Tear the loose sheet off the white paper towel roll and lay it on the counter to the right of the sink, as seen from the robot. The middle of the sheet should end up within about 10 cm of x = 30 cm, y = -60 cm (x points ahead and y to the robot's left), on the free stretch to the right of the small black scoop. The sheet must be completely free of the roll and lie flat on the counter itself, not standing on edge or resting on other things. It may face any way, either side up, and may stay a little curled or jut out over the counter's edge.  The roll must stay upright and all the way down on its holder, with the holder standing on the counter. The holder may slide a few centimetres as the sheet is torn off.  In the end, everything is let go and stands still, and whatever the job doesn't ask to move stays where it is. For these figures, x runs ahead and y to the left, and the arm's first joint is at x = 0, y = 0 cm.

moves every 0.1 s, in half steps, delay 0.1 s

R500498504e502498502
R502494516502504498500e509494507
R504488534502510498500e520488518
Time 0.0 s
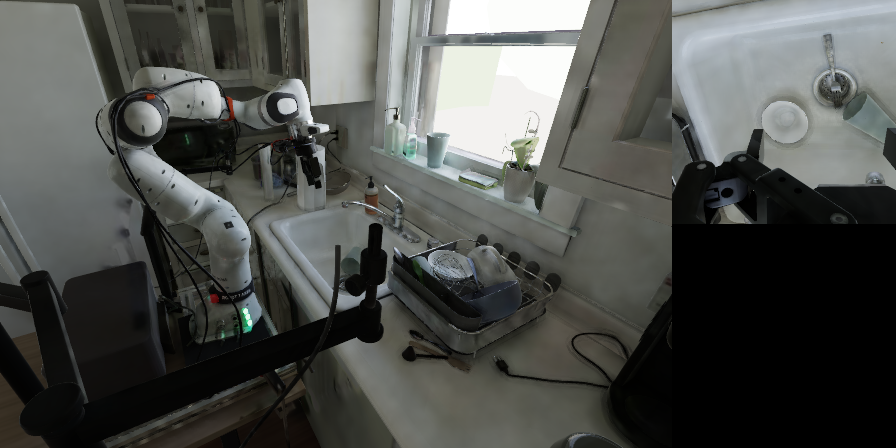C528 R483610511521596481469525592089e386538439

R507478558503518496500e534480528
R508470584505524493500e549472542
R509466606507528493500e565468555
R509464624509532495500e578464563
R508464636510538497500e591464572
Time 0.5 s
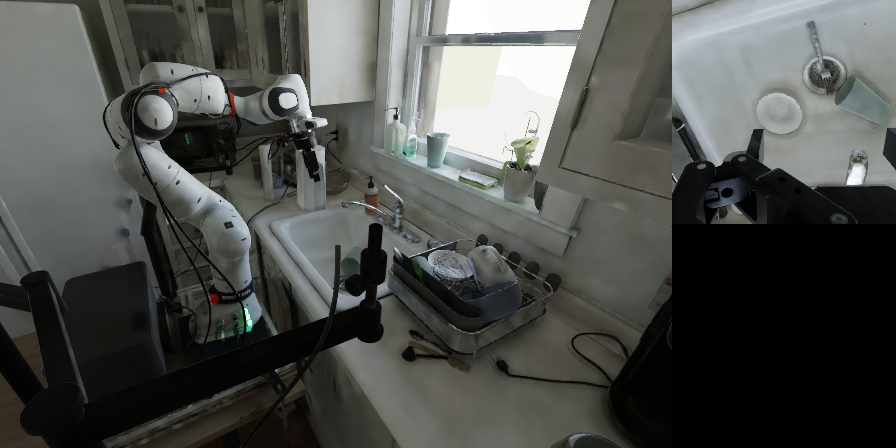C528 R483607522523596482480522595089e391535443

R507464646512542499500e602466578
R504464653514544500500e611472583
R501464657515546504500e615478585
R496462656517546506500e619484585
R494462654517548510500e621492582
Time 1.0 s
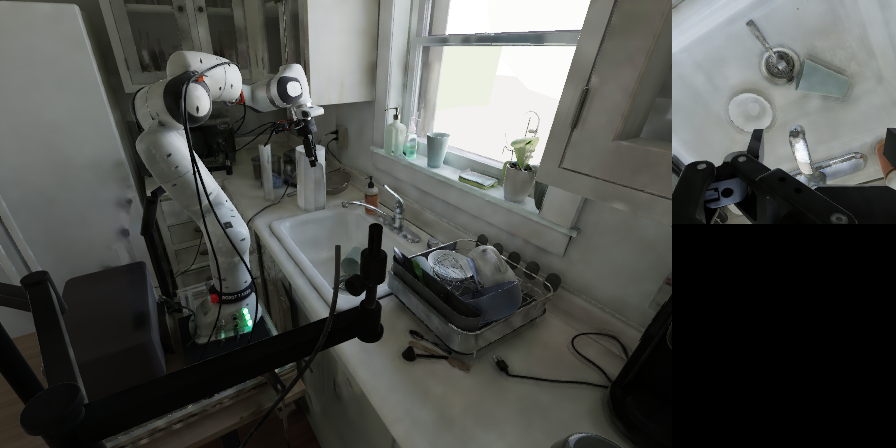C528 R481601552520597489508509599089e407531455

R491460648520548512500e620498576
R492460638518548516500e617506573
R493460626518546518500e613510567
R493462612516544518500e604516560
R495464597514538518500e591518554
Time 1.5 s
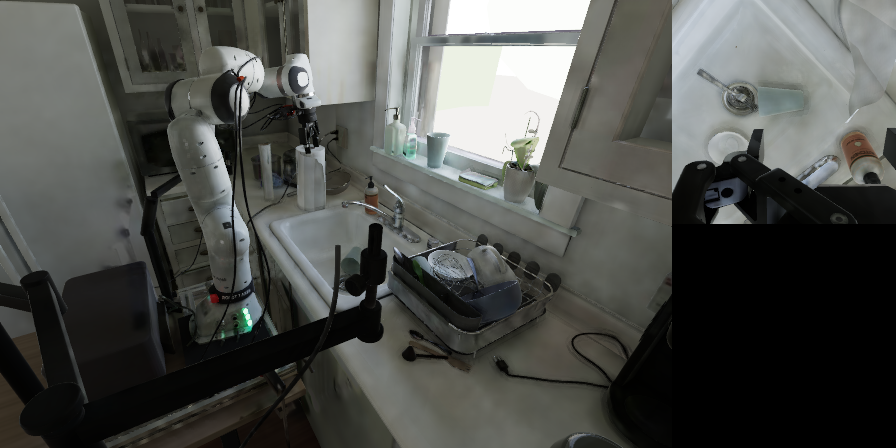C528 R478595577511599500536497593089e423530466

R495468579510534517500e578518547
R499472561508526513500e565518539
R501478540505520509500e549514526
R505482522501512506500e534510516
R507486507498508504500
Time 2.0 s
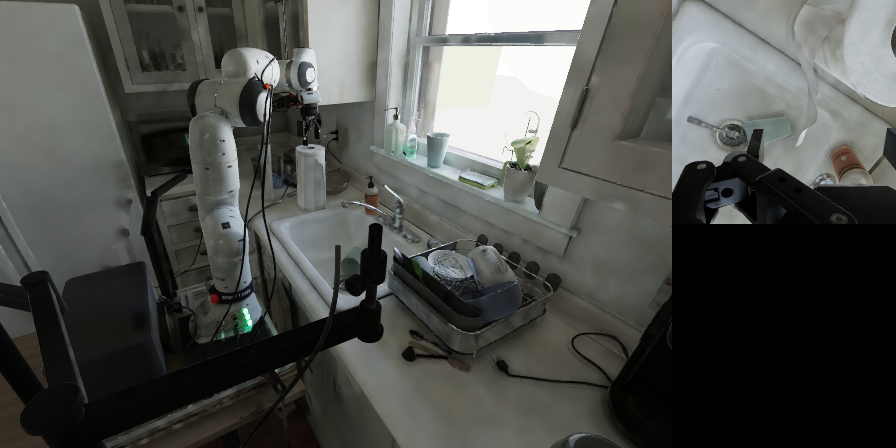C528 R476592588504600505549494587089e433532471

R506488501
R504490500
R502492498
R502494496
R502494498
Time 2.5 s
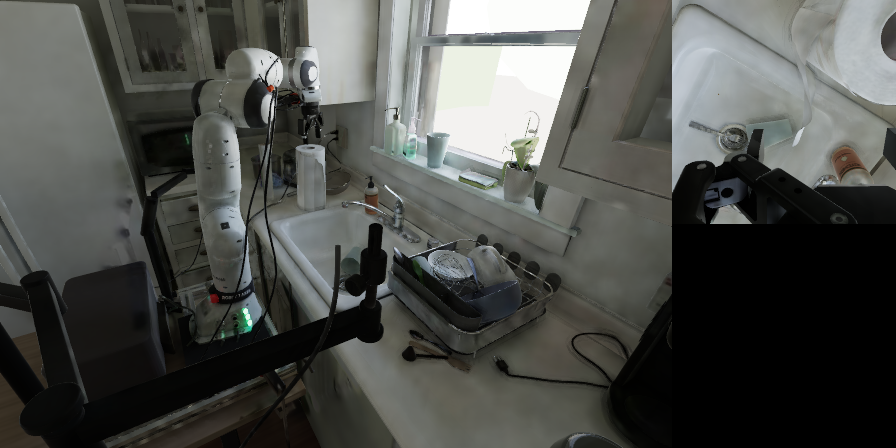C528 R477591588502600505551495586089e435533472

hold
hold
hold
hold
hold
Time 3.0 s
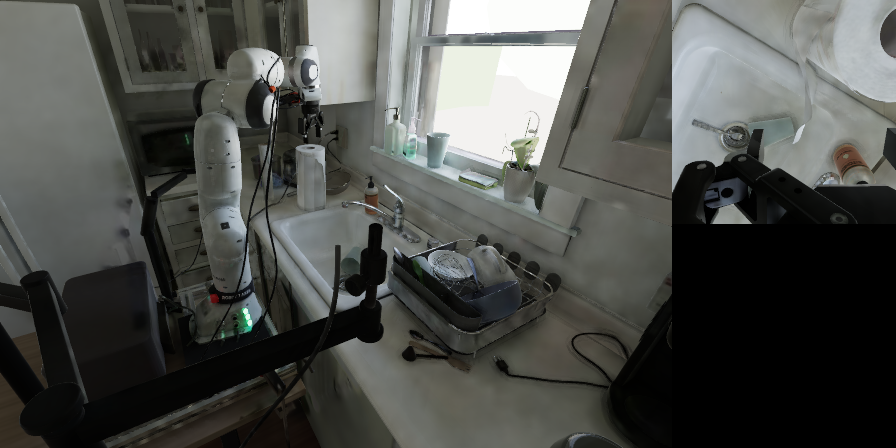C528 R477590588502600504552495585089e436533473

hold
hold
R494530503500498498460
R489558505500496498460
R489558505500496498460
R493572507502498498462
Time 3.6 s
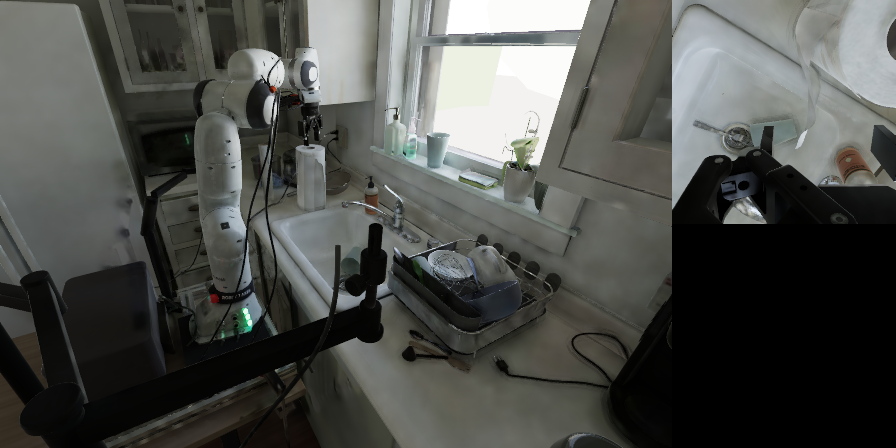C528 R475594588501600503551497586064e436533473

R499570506504498498473
R503570506504500498483
R504554503504500498493
R504546503
R506540503505500495500
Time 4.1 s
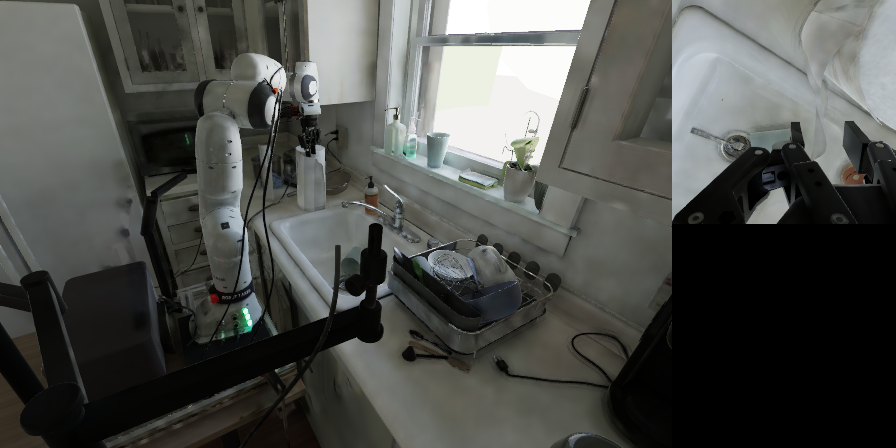C528 R474604589500600502550498587037e436534473

R506538503505500495500
R508536501503500496500
R508532501
R508530501503502496500
R508530503505502495500
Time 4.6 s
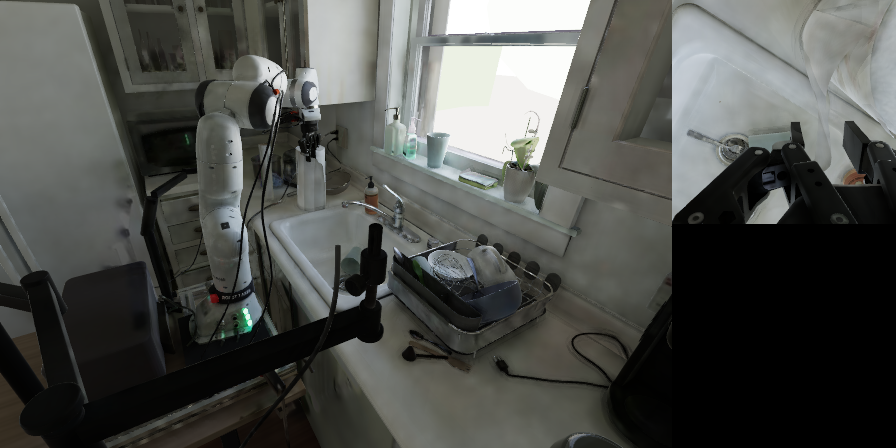C528 R474609589501600502549498587037e437534473

R506530503505502495500
R506526501
R506520501
R506514501
R508510501
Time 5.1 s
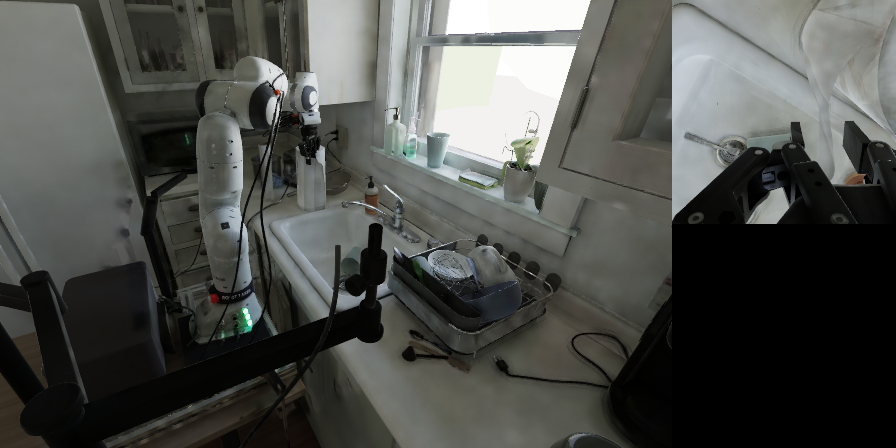C528 R474612590501600503550497587037e437534474

R508508501
R508510501
R506508497
R505504495
R505500493
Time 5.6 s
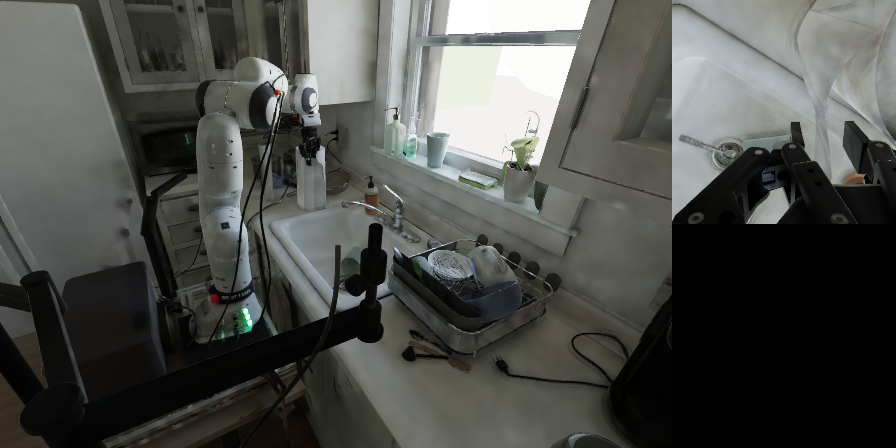C528 R475614591502600504550495587037e437534473

R505496493
R501494494
R500496496
R498498498
hold
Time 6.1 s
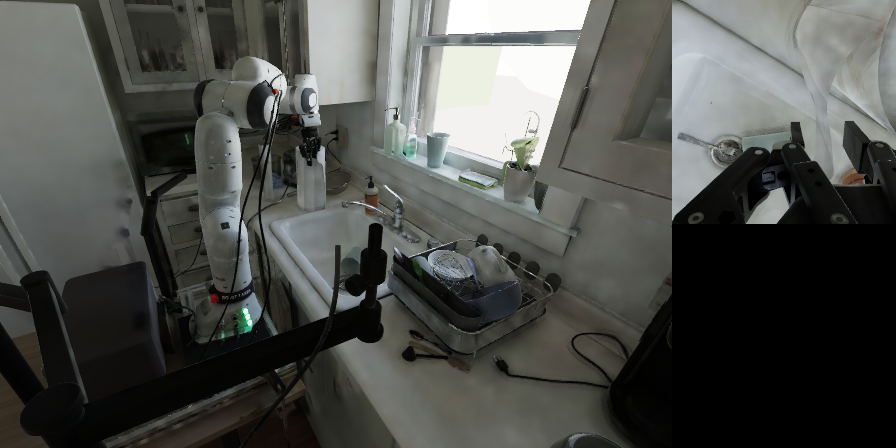C528 R475613590504600505550494586037e436533473

hold
hold
hold
R500500502500500502463
R500500502500500502464
R498500500500500502468
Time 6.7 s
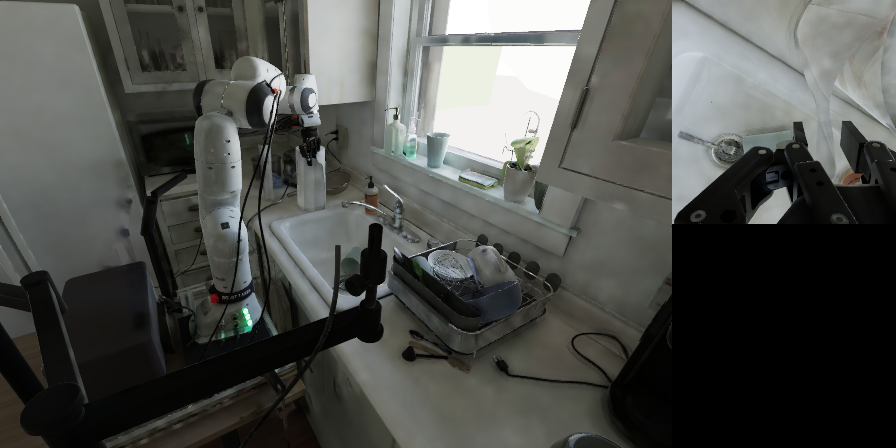C528 R476613590504600504550494586023e436533473

R498498500500498502478
R499496494500498502488
R499492488
R499484478
R500476466
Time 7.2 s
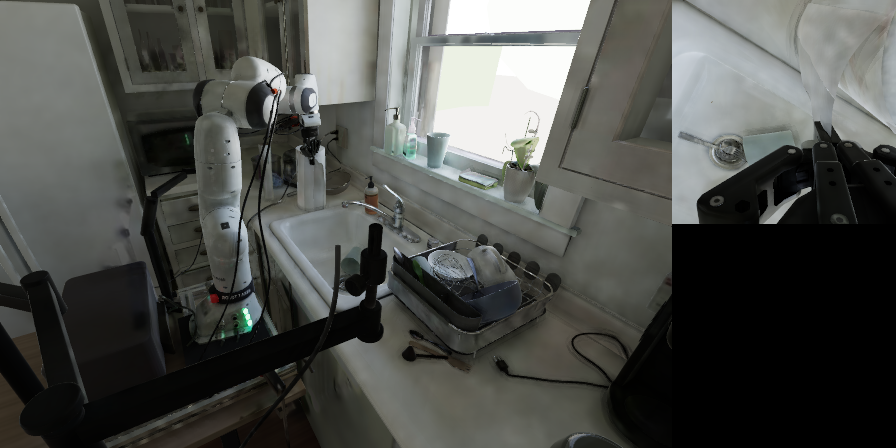C528 R476613589503600505550494586002e435533472

R502450433
R505426403
R508406378500496498499
R506396366500494496499
R504394365501492494499
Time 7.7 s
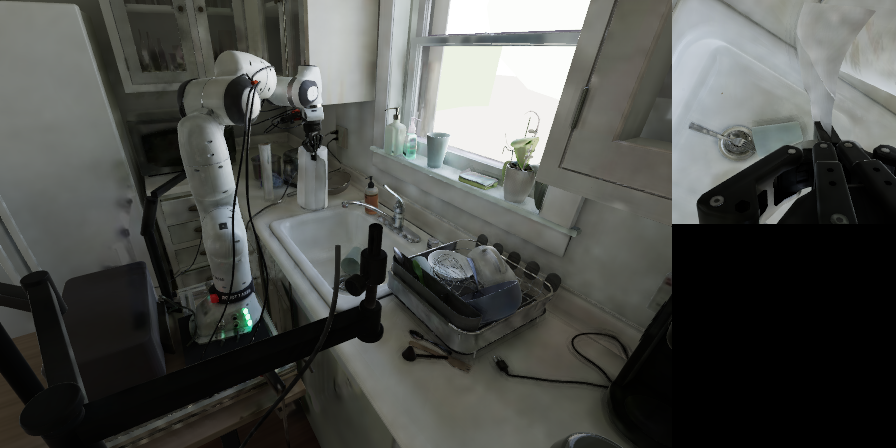C528 R479601576502600506550493587002e423531465

R504398369503490494499
R507400374505490495499
R510402380507490495499
R515402387511488495499
R515400393513488494499
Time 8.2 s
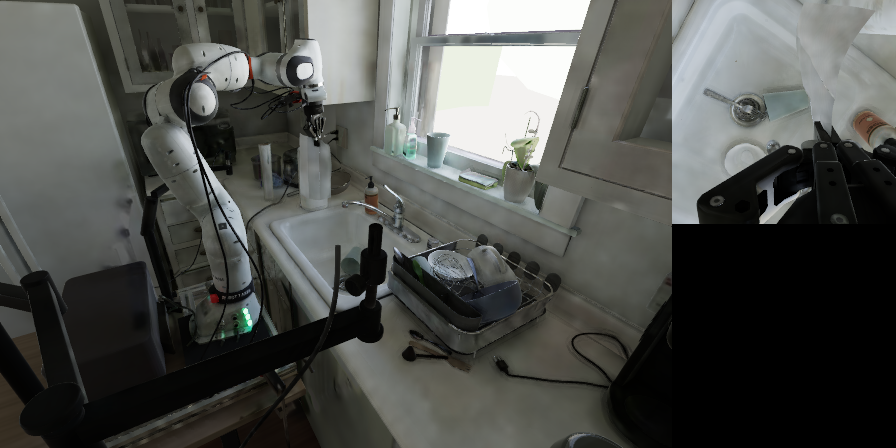C528 R484581555507599512546486588002e405531455

R516400399515488494499
R519400403517488494499
R506434435512490499499
R494466463506492501499
R485494490500492504499
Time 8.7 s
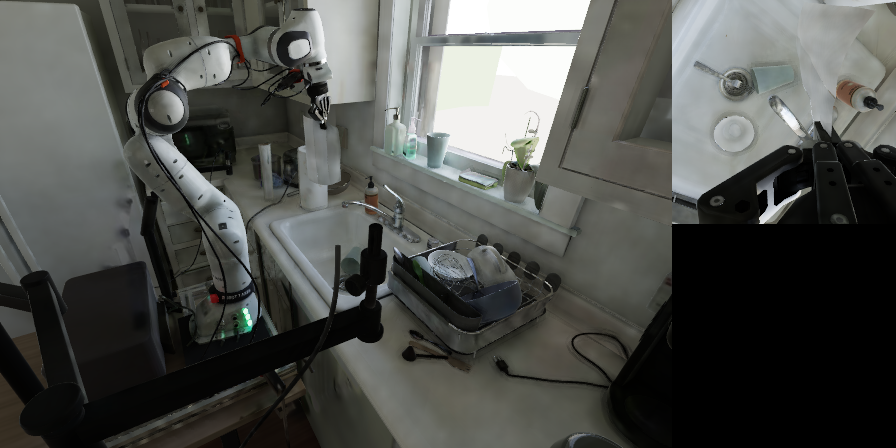C528 R490563539513597523541474587002e396533448

R482508502497494506499
R484512504497494506499
R484510504497494506499
R488506503498494504499
R495504505
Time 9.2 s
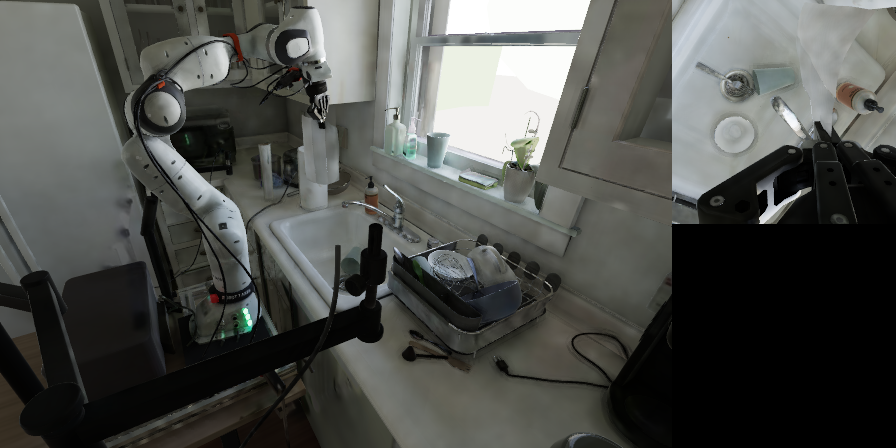C528 R489563539511597522540475588002e395533448

R498502504
hold
hold
hold
R500496500
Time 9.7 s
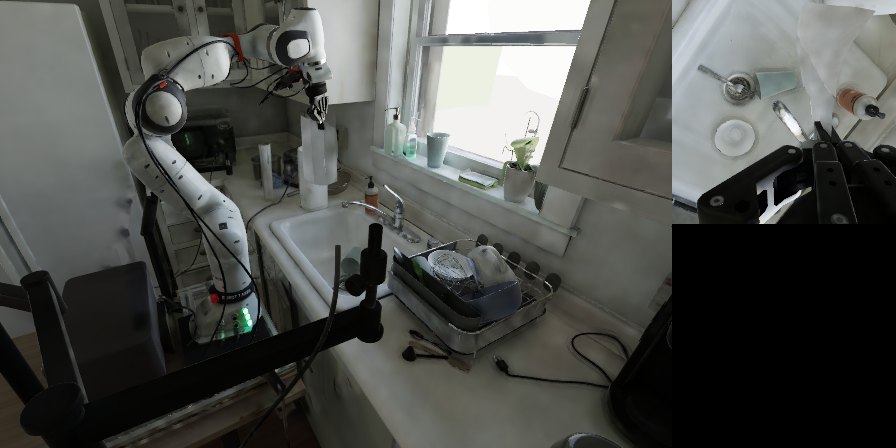C528 R488564539510597522539476589002e396533448

R500496500
R500496500
R500496500
R500496500
R500496500
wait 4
R504500498e502500502
R511502495502500504499e504498502
R525504489509498507499e508498501
R542508479515498510499e512496501
R563510468522496512499e516496500
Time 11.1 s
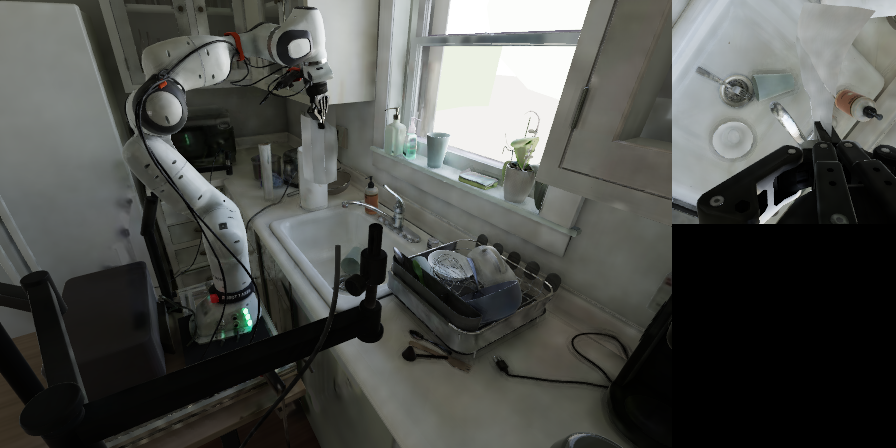C528 R489564539508597524539474589002e396533448

R580516458530496513499e518494500
R593518451537496510499e518494498
R608518441545498507499e518496496
R620516427551502502499e517496494
R630514412554506498499e517496492
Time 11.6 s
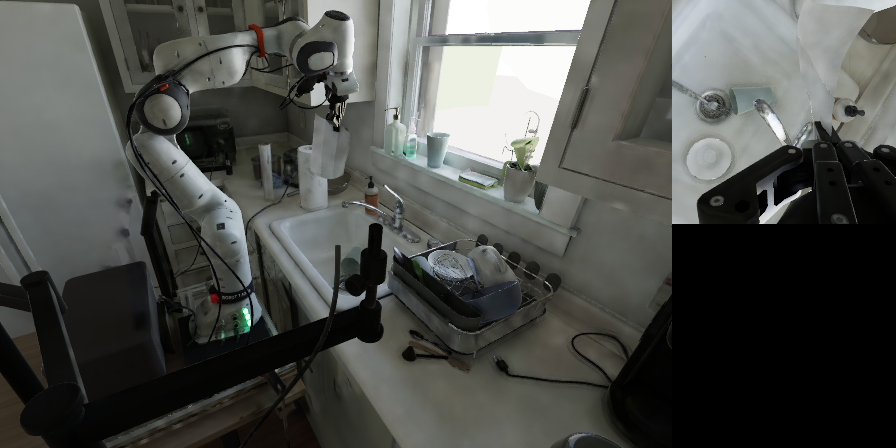C528 R505564529498588547539457582002e401531447

R638512393559512491499e517496488
R646512372560518483499e516496486
R649512349562526477499e514498484
R648514323559534469499e512498482
R641518298556542463499e510500483
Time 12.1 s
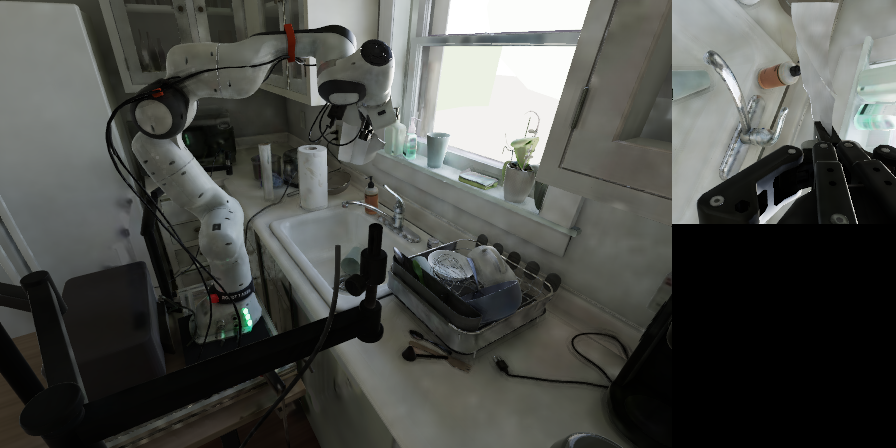C528 R533563504511562578540425554002e405530445

R632524271552550460499e508500481
R617534248545558456499e506500481
R597544229537564455499e504502479
R560542308522548469499e498502486
R541548300517552472499e496502486
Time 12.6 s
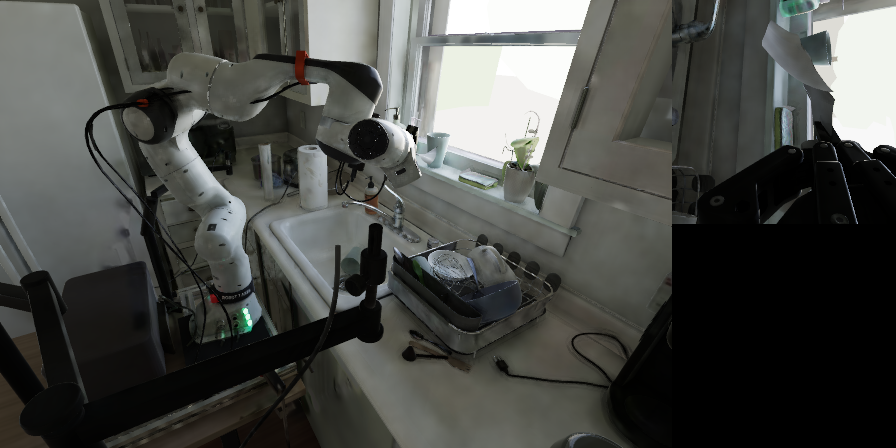C528 R554566458550527582527405515002e408530441

R528556281513560472499e495502489
R515570236512572468499e494502487
R498564299508556479499e493502489
R478574295504558481499e491502489
R463580293500562484499e489504491
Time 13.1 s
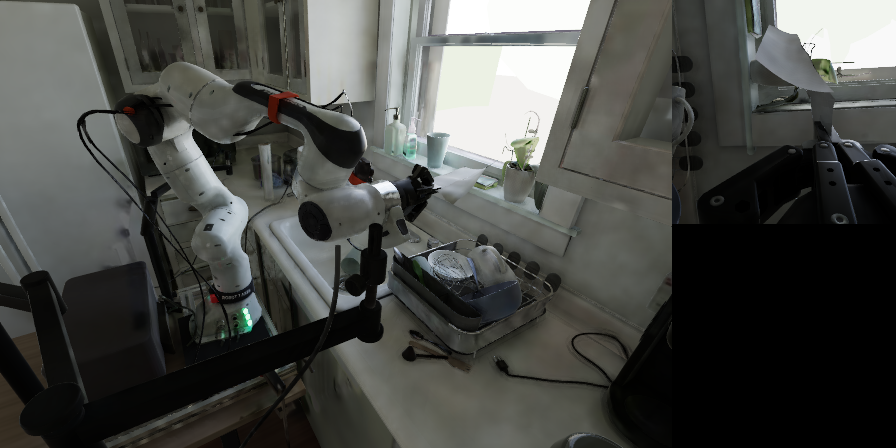C528 R557572420578510562512401501002e408531439

R446592271500570486499e491504489
R424602267499572490499e489504489
R408606287497570494499e487504491
R404600318496564498499e487504493
R408594354496554502499e487504495
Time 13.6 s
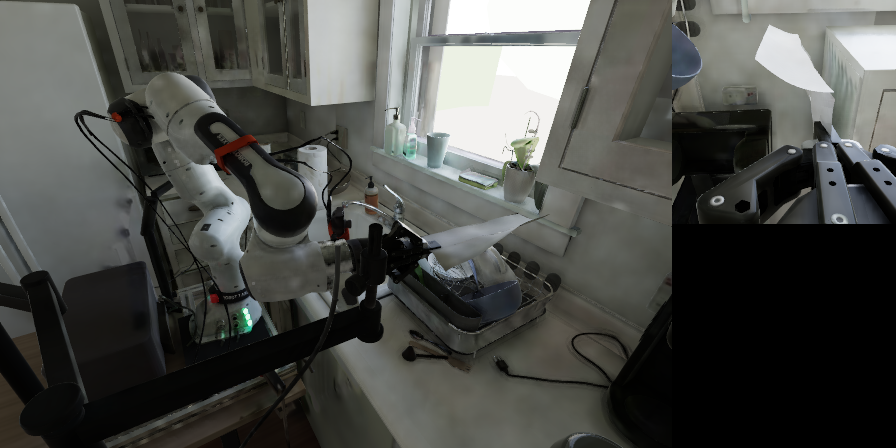C528 R544586373598499519499400498002e407531437

R418584387497544504499e489502495
R434572419499534506499e492502497
R456558451499524506499e494502499
R475546479501514506499e494502499
R487536495501508508499
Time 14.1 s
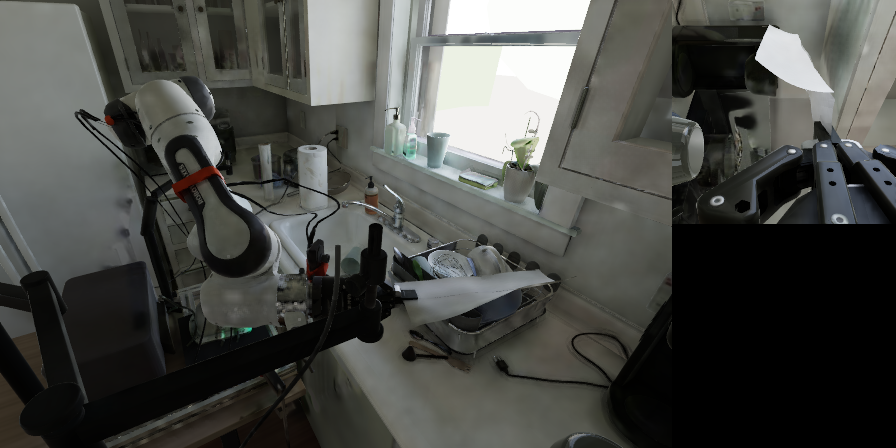C528 R533594356600498499498400501002e406531436

R492532503501504508499
R495530505501504508499
R495528505503504508499
R495528505503504508499
R495522509
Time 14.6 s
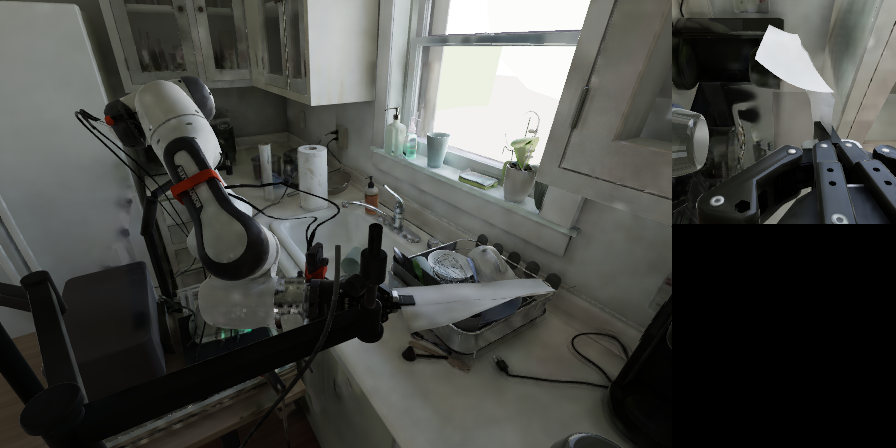C528 R532596355600500497500400500002e406531436

R497512508
R499504506
R498496504
R498494502
R498494502
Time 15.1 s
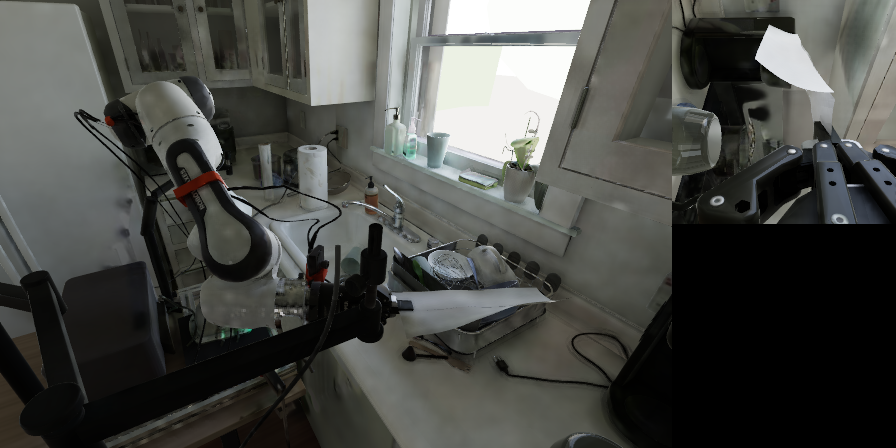C528 R532598356600502496502400500002e406531436

R498496500
hold
hold
hold
hold
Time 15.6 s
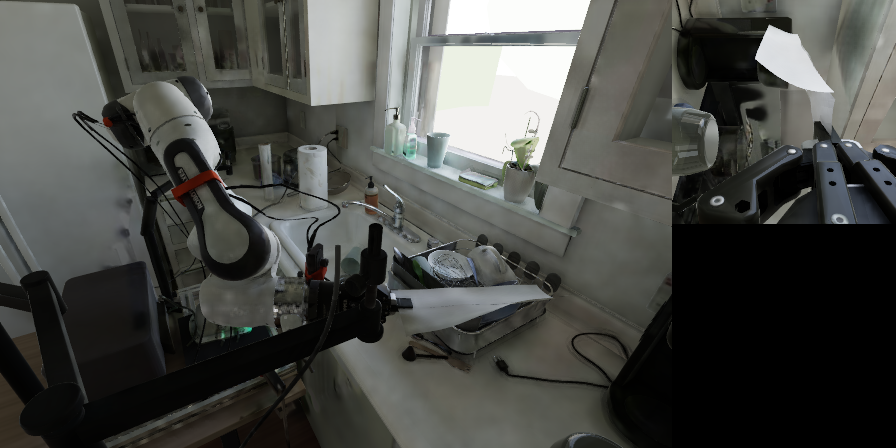C528 R532598356600501496501400500002e406531436

R495528489
R487556475500502500499
R482580466500504502499
R489572471
R493578475
R497584478
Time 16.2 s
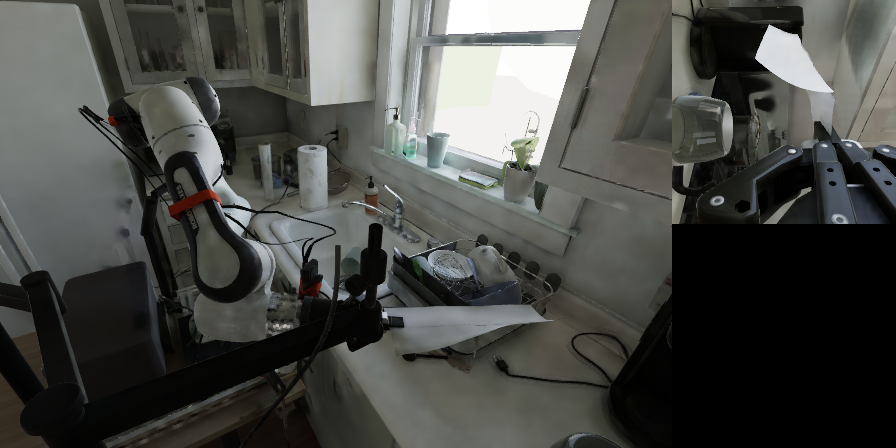C528 R528607353600502493502400499002e413531434

R497596476498500502499
R500584480
R500590484
R501594488
R498602486498498504499
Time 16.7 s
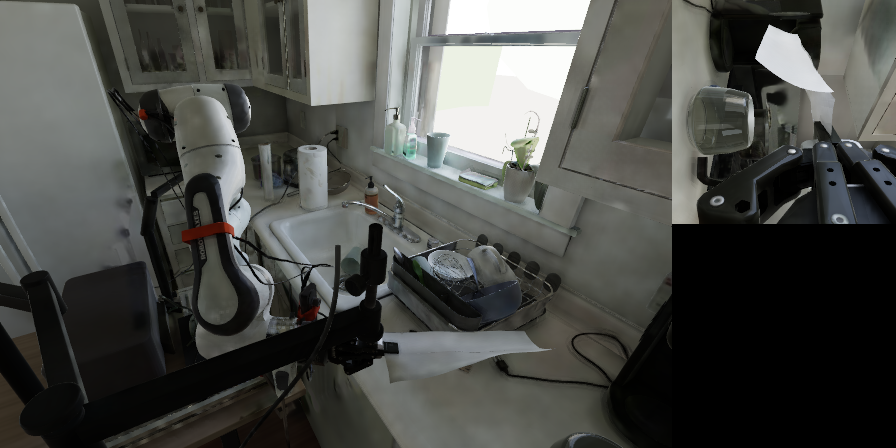C528 R527619350600502492501400499002e429531431

R497590488
R495596489
R495598491
R495606493
R497592492
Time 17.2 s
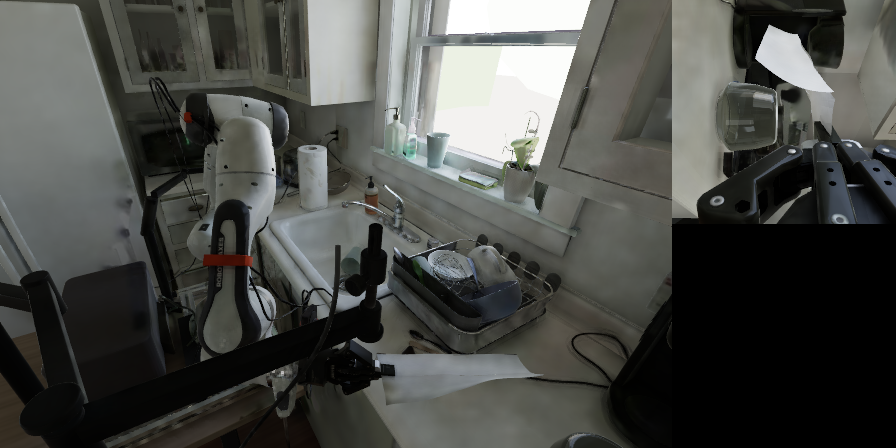C528 R526635350599503490503400500002e451538428

R497598492502498502499
R501600492
R501604492
R499592492
R499586488504494500499
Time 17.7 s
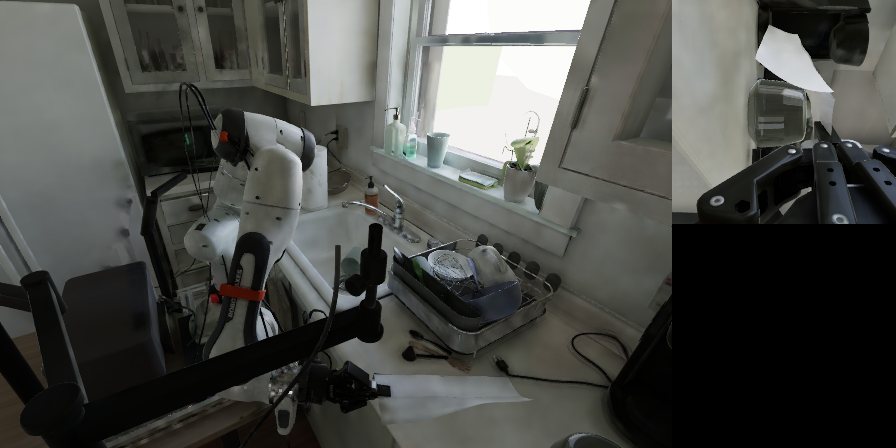C528 R526651350599504489504400501002e465547422

R500574486504494500499
R500566484504496498499
R500558486504496498499
R499552488504496498499
R499546490504496498499
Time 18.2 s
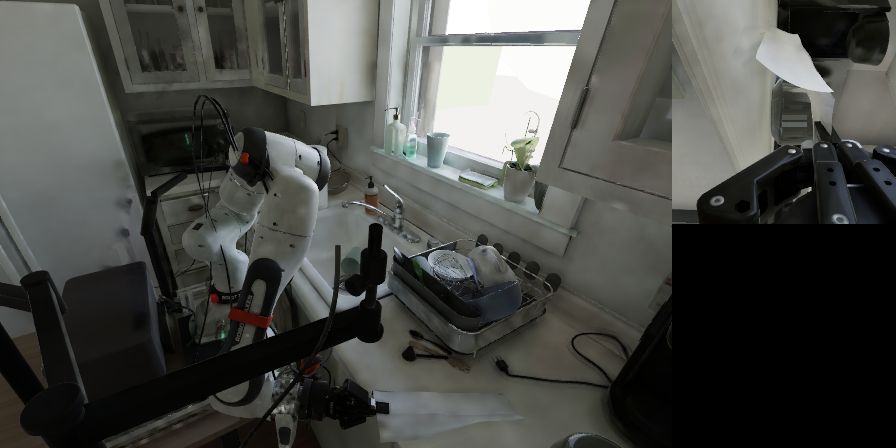C528 R526660348599505489505400501002e472555417

R499542492504496498499
R499540494506496497499
R498538496505496495499
R498536496505496495499
R496532497505496495499
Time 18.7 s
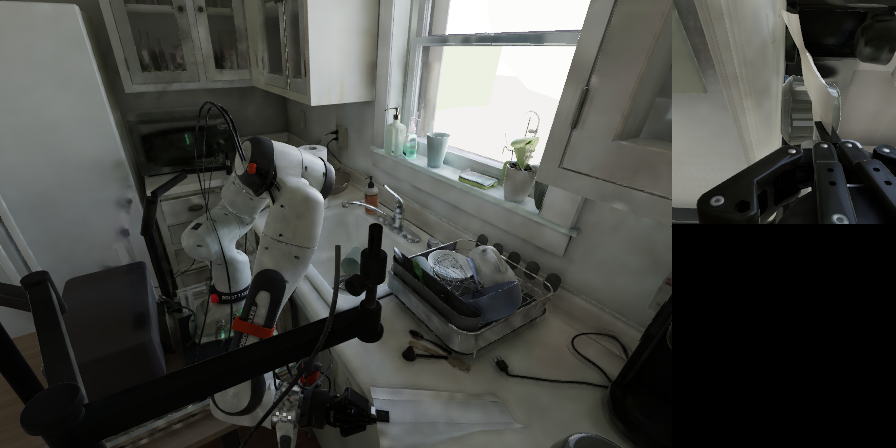C528 R526664347599505490506400502002e474559415

R496526497505496495499
R498520498505496495499
R498518498505496495499
R498516500505498495499
R496516500505498495499
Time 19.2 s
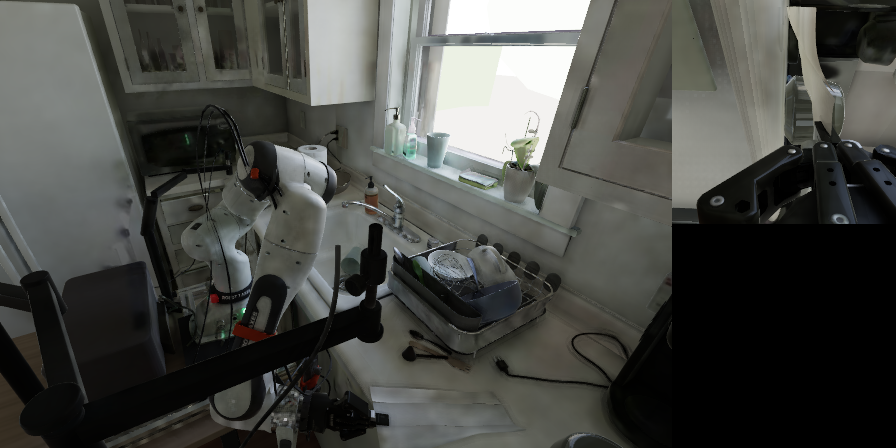C528 R526666346599505490505400502002e476561414

R496516500506498497499
R498512498
R500506498
hold
hold
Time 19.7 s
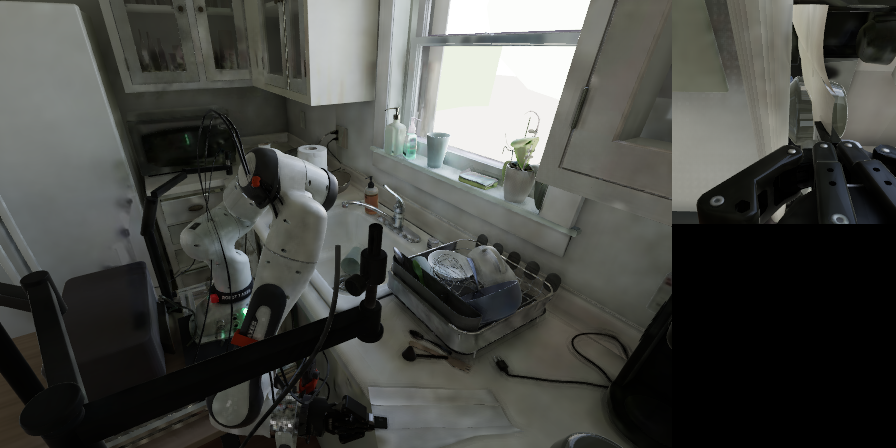C528 R525668346600504491504400500002e476563412

R502496502
R500496502
R500498502
R498498504
R498498504
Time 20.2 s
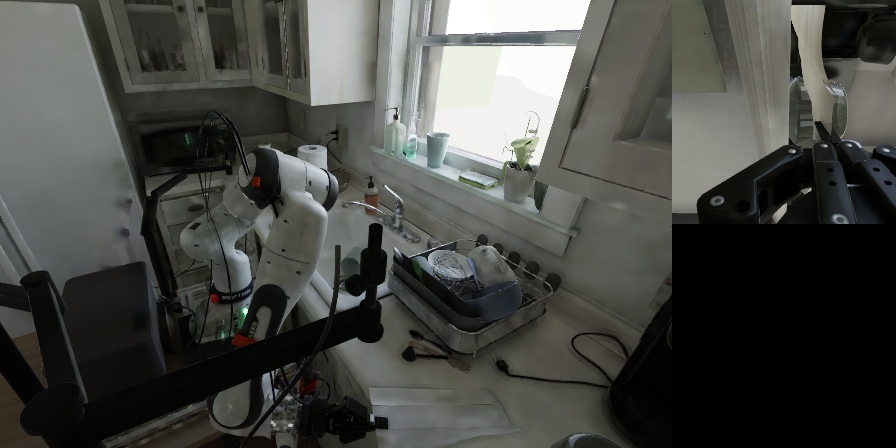C528 R526668346600504491504400499002e476563412

R498498504
R498498504
R498498504
R498500504500500500540
R498502504500500500540
R498506504500500500540
R500510502500500500540
R500512502500500500540
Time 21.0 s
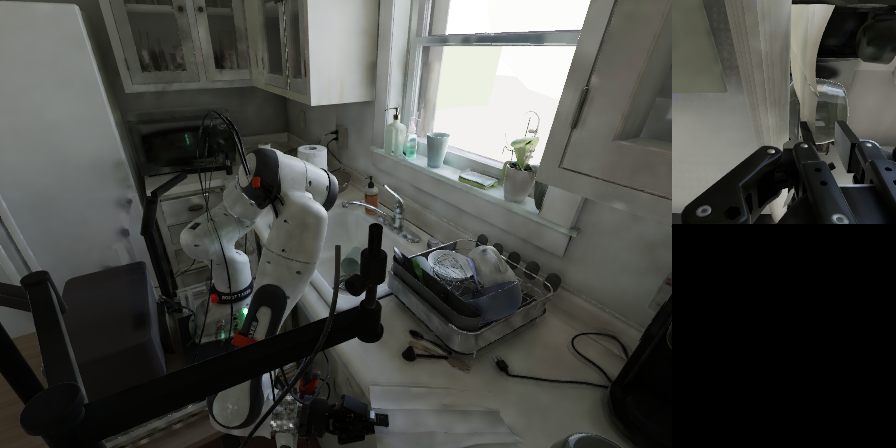C528 R526668346600504491504400499029e476563412

R500514502500500500540
R468510504498500500540
R438504503498500500536
R410498507498500500526
R422498503498500500517
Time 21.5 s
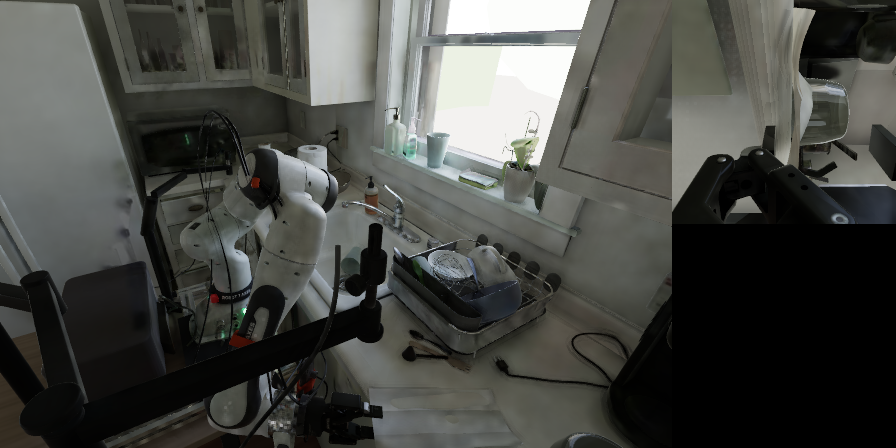C528 R523668347600504491504400498077e476563411

R420464506496500500507
R423432509
R441390511
R461356511
R483380512
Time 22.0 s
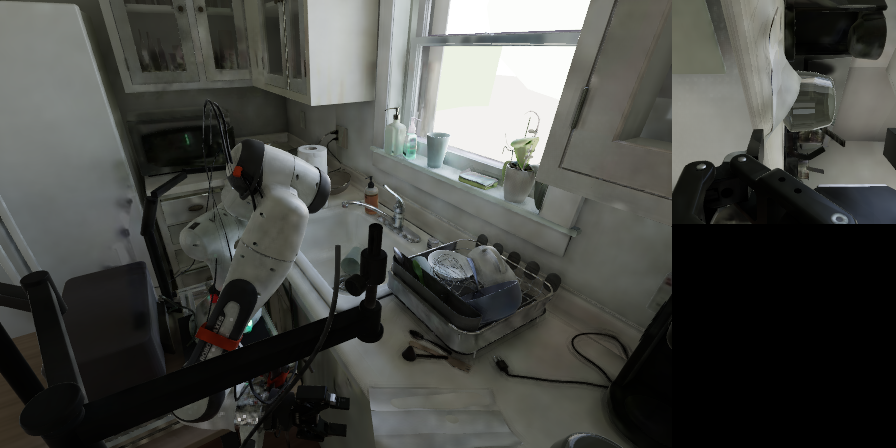C528 R508660346600505492505400499089e471559410

R498422514
R502466514
R501492512
R499502506
R498504504
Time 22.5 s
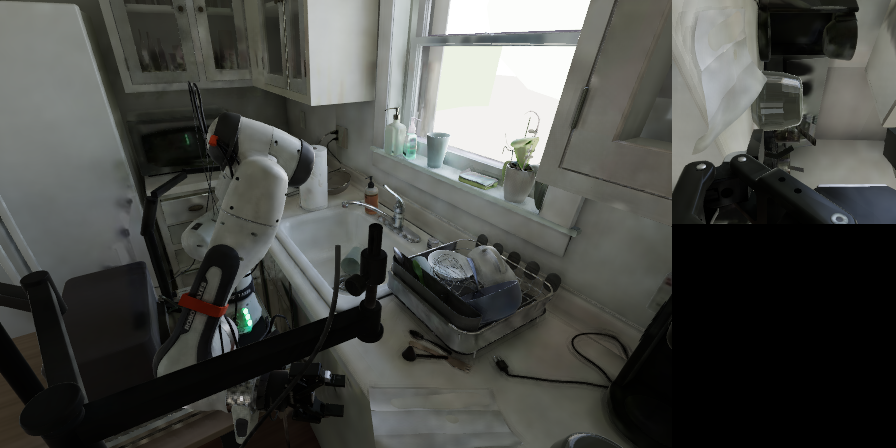C528 R507648348600503491503400499089e462548417

hold
hold
R500494498
R500496498
hold
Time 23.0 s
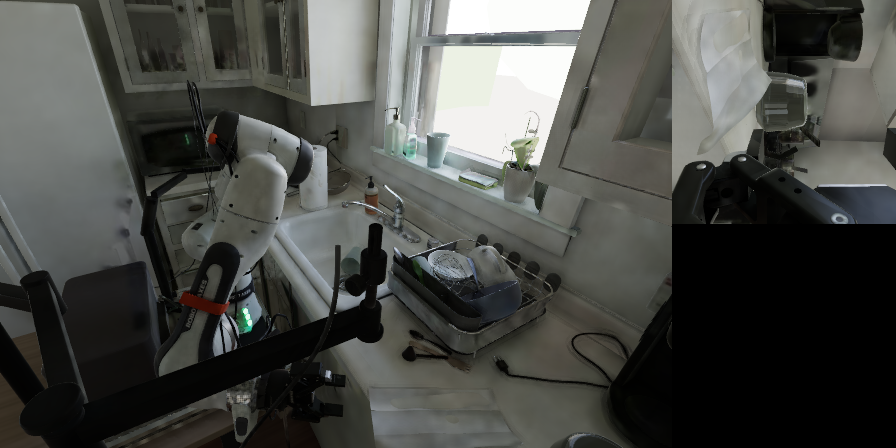C528 R507648348600504491504400499089e462547418

hold
hold
hold
hold
hold
